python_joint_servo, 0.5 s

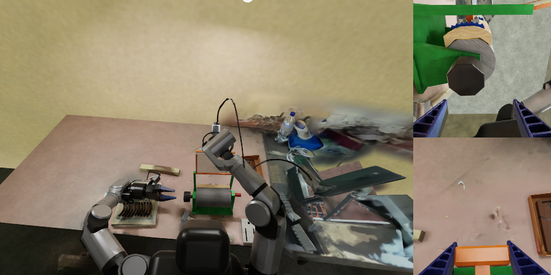R joints 28 -178 -64 -58 58 -70 133, 557 -76 336, 68 -1 -73, 0 -100 0, 56. L joints 102 151 80 -63 24 -87 -56, 405 137 126, -1 -100 0, 0 0 100, 76. Camera -91 -22 1077, 70 -1 -71, 2 -100 3
right.servo_j([0.488, -3.106, -1.117, -1.010, 1.018, -1.224, 2.328])
right.gripper.move(0.056)
left.servo_j([1.774, 2.635, 1.389, -1.095, 0.420, -1.513, -0.974])
left.gripper.move(0.076)

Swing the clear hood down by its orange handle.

right.servo_j([0.389, -3.014, -1.101, -1.228, 1.050, -1.187, 2.449])
right.gripper.move(0.036)
